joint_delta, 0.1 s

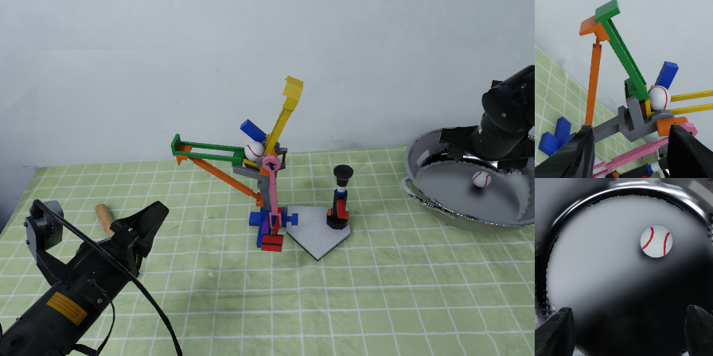R joints 4 106 -77 -28 43 47, 453 -340 136, 44 -29 -85, -46 -89 7, 57. L joints -10 70 -7 16 -56 -68, 294 192 203, 91 -40 -9, -14 -52 84, 39. Camera 13 14 547, 71 4 -70, 0 -100 -7

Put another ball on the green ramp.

R455548472526470479501 L500500500500500500501
